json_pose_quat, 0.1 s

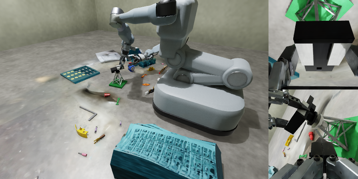R 457 -120 178, 38 88 -29, 45 -45 -77, 0. L 494 -2 192, 25 24 -94, -71 71 -1, 60. Camera -277 1069 770, 41 -73 -54, -87 -49 1
{"right": {"position": [0.457, -0.120, 0.178], "rotation": [0.516, -0.798, -0.090, -0.299], "gripper": 0.000}, "left": {"position": [0.494, -0.002, 0.192], "rotation": [0.166, -0.377, 0.909, 0.066], "gripper": 0.060}}

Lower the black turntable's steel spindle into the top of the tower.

{"left": {"position": [0.493, -0.004, 0.184], "rotation": [0.166, -0.376, 0.909, 0.065], "gripper": 0.019}}
